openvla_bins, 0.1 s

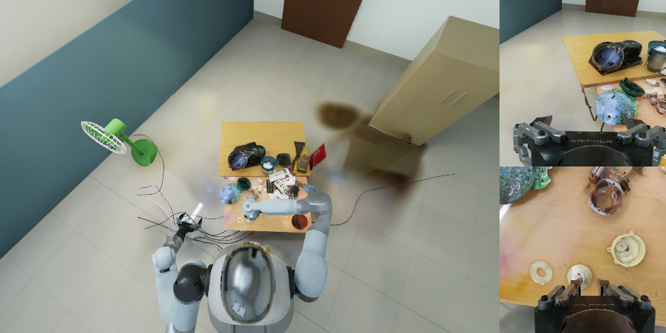R 14 343 1360, 2 41 91, 99 -12 3, 25. L -321 277 1176, 24 -48 84, 96 23 -14, 104. Camera 1432, -1 -41 -91

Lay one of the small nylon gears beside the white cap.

135 124 131 128 128 130 59 128 128 128 128 128 128 255
